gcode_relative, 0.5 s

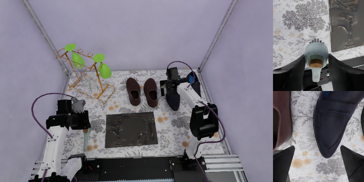R 427 -249 132, 51 -6 -86, 4 -99 9, 90. L 199 284 158, 43 -22 -88, -8 -97 21, 43. Camera -123 -7 973, 56 -1 -83, -2 -100 0

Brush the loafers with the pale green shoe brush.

T1 G91 G1 X-9.0 Y-56.6 Z-8.9 A1.7 B1.3 C0.2 S90.5
T2 G91 G1 X0.0 Y0.0 Z0.0 A0.0 B0.0 C0.0 S0.0
